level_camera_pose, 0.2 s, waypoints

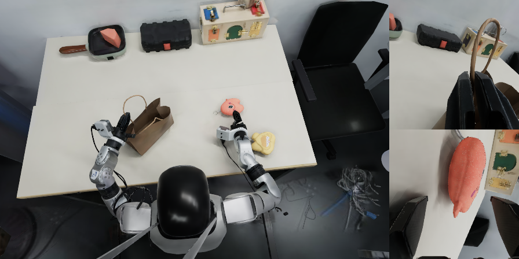R 161 940 432, -9 44 89, -4 -90 44, 61. L -249 778 371, 30 1 95, 86 -43 -27, 3. Camera 976, -1 93 38, 100 1 0
R540735358491544589496410544061 L438694343530501595586457473003

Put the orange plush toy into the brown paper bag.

R540737358491544589496410544062 L438694343531501595586457472000
